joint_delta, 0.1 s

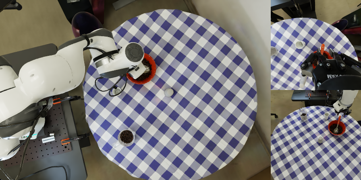R joints 17 23 -2 -125 11 138 22, 493 155 119, -20 7 -98, 27 96 1, 42. Camera 512 -52 1332, 1 6 -100, 97 -25 0

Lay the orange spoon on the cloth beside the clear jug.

R510499496484487528514501
